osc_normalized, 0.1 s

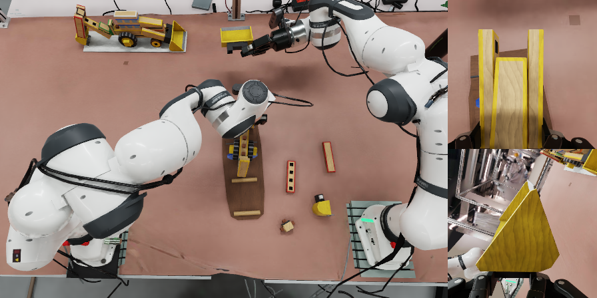R 612 -25 214, -30 95 -10, 34 1 -94, 41. L 374 -30 95, 19 2 -98, -6 -100 -3, 68. Camera -49 27 1057, 31 3 -95, 0 -100 -3

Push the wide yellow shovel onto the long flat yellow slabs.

[0.000, 0.000, 0.000, 0.000, 0.000, 0.000, 0.98, 0.000, 0.000, 0.000, -0.008, -0.056, 0.000, 0.36]
